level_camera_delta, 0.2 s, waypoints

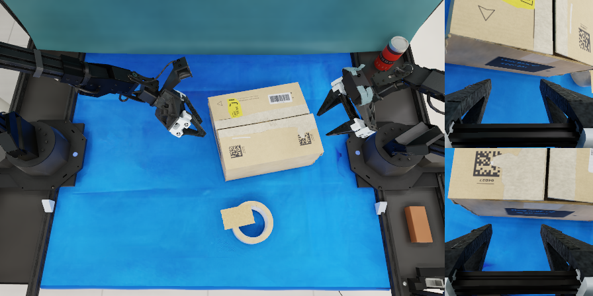R 267 677 320, -64 74 -20, -27 3 96, 56. L -58 688 316, 74 64 -20, 22 -52 -83, 55. Camera 788, 0 94 35, 100 0 0

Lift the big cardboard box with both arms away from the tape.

R485515495501500500500 L514520502499498500500
